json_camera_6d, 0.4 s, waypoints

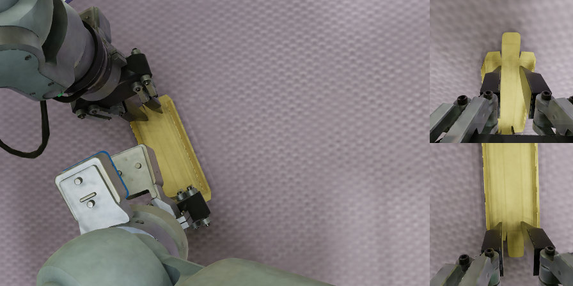R -36 62 724, 14 -15 98, 89 -42 -19, 20. L -75 -36 743, 32 24 92, 88 -43 -20, 19. Camera 707, -26 -10 -96
{"right": {"position": [-0.036, 0.062, 0.724], "rotation": [-0.443, -0.894, -0.073, 0.885, -0.423, -0.192], "gripper": 0.020}, "left": {"position": [-0.075, -0.036, 0.743], "rotation": [-0.349, -0.871, 0.345, 0.881, -0.431, -0.197], "gripper": 0.019}}

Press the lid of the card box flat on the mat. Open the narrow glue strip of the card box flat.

{"right": {"position": [-0.035, 0.060, 0.729], "rotation": [-0.448, -0.891, -0.077, 0.883, -0.428, -0.191], "gripper": 0.049}, "left": {"position": [-0.073, -0.033, 0.748], "rotation": [-0.349, -0.870, 0.348, 0.882, -0.430, -0.193], "gripper": 0.057}}
